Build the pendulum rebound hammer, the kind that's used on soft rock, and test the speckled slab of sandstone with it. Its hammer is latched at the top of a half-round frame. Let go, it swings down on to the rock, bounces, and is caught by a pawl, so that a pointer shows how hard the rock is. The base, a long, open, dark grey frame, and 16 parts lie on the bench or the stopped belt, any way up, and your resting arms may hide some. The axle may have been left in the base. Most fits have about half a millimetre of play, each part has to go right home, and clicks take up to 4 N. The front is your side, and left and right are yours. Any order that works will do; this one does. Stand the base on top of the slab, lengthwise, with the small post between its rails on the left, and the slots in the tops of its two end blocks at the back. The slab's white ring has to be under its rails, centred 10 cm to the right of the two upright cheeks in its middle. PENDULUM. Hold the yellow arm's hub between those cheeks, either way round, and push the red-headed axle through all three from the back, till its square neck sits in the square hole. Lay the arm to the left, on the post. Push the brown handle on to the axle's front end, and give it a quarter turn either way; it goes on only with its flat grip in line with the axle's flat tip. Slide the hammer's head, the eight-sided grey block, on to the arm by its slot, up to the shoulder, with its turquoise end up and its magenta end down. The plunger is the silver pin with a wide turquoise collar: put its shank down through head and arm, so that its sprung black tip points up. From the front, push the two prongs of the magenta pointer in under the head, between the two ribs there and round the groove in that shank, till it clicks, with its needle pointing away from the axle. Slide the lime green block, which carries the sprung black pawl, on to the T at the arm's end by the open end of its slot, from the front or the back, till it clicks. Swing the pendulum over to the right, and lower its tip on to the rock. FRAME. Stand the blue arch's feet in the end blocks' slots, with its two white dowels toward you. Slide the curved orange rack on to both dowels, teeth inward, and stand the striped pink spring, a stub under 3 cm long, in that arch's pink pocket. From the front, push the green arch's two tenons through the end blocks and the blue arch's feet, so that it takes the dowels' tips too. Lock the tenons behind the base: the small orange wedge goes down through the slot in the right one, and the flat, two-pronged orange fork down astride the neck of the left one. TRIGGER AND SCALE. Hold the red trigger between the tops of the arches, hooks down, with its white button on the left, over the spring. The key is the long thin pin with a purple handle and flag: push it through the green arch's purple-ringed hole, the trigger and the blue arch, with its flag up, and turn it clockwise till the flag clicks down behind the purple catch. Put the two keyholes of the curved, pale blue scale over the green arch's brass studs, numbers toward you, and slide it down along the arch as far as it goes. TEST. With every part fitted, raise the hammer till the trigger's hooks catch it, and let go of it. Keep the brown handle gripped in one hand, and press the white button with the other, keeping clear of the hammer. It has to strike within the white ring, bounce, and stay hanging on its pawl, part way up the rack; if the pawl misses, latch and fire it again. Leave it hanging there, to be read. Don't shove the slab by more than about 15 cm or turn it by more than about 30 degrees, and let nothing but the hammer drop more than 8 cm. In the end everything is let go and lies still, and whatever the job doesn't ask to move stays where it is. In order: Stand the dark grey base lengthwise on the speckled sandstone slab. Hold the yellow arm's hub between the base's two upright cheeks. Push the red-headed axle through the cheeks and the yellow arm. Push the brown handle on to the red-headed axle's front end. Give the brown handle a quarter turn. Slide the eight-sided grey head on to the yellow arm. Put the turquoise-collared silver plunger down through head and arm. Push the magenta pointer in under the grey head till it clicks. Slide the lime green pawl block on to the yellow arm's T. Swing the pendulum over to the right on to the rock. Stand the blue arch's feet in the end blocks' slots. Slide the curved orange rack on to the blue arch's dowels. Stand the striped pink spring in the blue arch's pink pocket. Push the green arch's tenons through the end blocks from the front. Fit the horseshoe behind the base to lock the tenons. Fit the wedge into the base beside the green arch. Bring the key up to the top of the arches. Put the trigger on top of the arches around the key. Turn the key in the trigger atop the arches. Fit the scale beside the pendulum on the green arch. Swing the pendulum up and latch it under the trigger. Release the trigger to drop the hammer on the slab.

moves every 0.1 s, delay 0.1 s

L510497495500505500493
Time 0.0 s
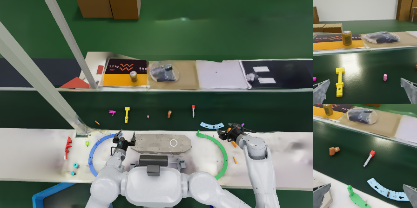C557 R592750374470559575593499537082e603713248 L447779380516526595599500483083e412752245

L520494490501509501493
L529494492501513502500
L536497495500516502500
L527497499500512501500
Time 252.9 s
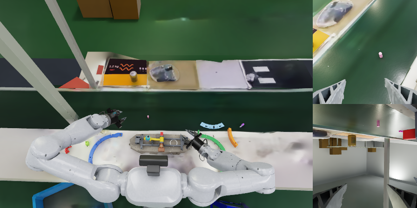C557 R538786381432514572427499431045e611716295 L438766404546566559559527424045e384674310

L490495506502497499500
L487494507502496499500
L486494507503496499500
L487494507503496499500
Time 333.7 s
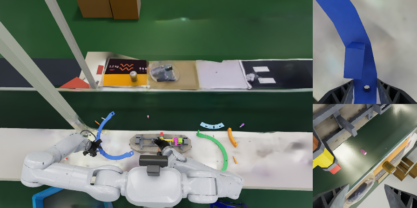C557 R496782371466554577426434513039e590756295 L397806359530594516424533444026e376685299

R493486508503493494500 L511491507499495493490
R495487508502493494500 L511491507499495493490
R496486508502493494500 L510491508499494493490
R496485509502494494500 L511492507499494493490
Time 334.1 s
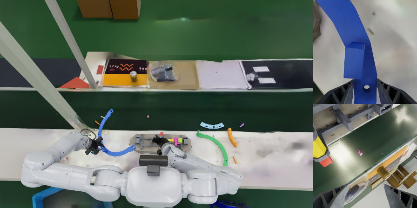C557 R494778374463556574419441504039e590755301 L402803361538591516433539437026e376685298

R496486509502493494500 L510492508499495493490
R495485510503493494500 L511491507498496493490
R497485510503493493500 L511491507498495492490
R497487509502493494500 L510493506498496493490
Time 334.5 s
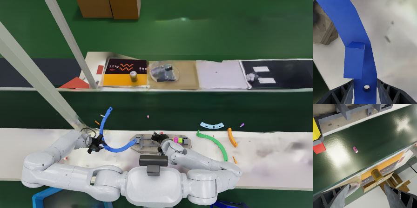C557 R493774376461558571414449495039e589754306 L407799363547587517442544431026e376687298

R498486510503493494500 L509494506497496493490
R498487510503493494500 L511492507497495492490
R498486510503493494500 L512492507498495492490e500502503
R498487510502494494500e500489517 L511493506498496493490
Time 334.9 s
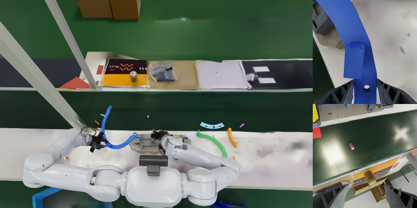C557 R492769379459560569411457484039e589751312 L412797365555582516452547426026e375689299

R497487510503494494500e500488518 L510493505498496493490
R497487510503493494500 L510492506498496493490
R497487509502492494500 L511492506497495492490
R498487509503493494500 L511492506498495493490
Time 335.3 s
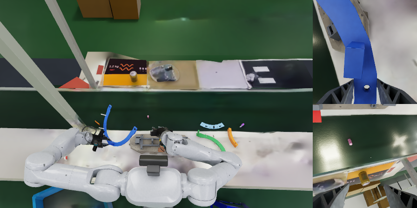C557 R491765382458562566410466474039e589747318 L416793367563576517462549421026e375690299

R497486510503493494500 L511493506498496493490
R497487509503492494500 L512492506497496492490
R497486511503492495500 L511492507498495492490
R498488509502493495500 L510492506498495493490
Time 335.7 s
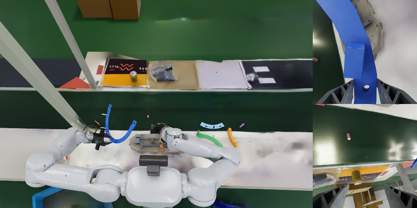C557 R490761385456564563411474463039e589743322 L421790370569570519473550418026e374692300

R498487510503493495500 L511492505498495493490
R497486509503493495500 L511492506498495493490
R498486509503493494500 L512492505497495492490e497513494
R497487509503493495500 L512492505498496492490e497514493
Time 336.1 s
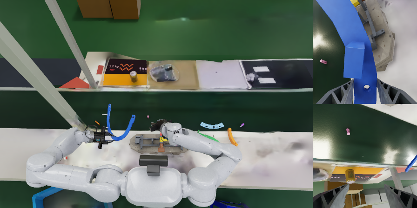C557 R490757388455566560413483453039e588739326 L425787371575563521484548414026e374694299

R498488509503492495500 L512491508499495492490
R499488509503492495500e503481510 L511491508498495493490
R499488509503492495500e504477510 L511492506498495493490
R502489509503493494500 L512492505498495493490
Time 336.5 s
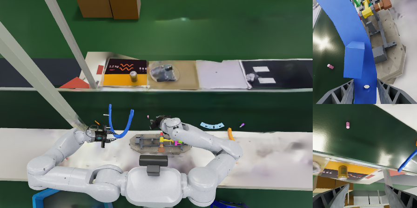C557 R489752390452567557419490443039e589735330 L430784374579556525495547412026e373698298

R502493506502496496500 L507495503499497495490
R501497503 L502498501
hold
hold
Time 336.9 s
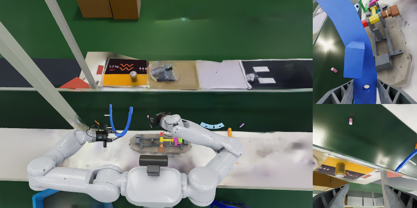C557 R489750392452567556420494440039e589731331 L432783374581553526499546411026e373700297

hold
R501498503501497498500 L505496503499498497490
R502495505502494496500 L510493505498496494490
R504493507503493495500 L513492505497495493490
R504491508503493495500e509473503 L512492504498495493490
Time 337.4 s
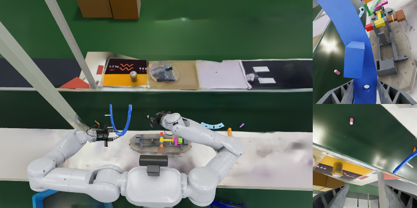C557 R490750393451568554425499434039e590728332 L434781376583548529507544410026e373702296

R506493507502493496500e512469501 L512492504498495492490
R512493509504493495500 L512493504497495492490e499512495
R512495508504493494500 L512493505497495492490
R510497506502493495500e508480497 L512492506498496493490
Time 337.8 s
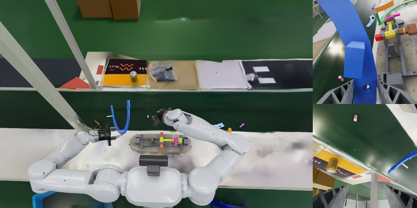C557 R492748395450570551434507425039e593720331 L439778378585540534518539410026e373705295

R510497505502493496500e510475495 L512492505498496493490
R515496507504493495500 L513489506499495492490
R515497506504492495500 L513490506498494492490
R513499505503493496500 L512493504497495493490
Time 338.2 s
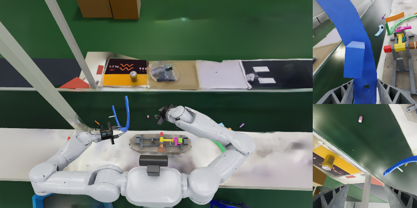C557 R496747397448571547444514418039e596713329 L444774380586531539528534410026e373709293

R514500505502493496500e508476493 L512494504497496493490
R514500505502493496500e508472492 L512492505498495492490
R518497508504493495500 L513490506498495492490
R515497506504493496500 L512492505498495493490
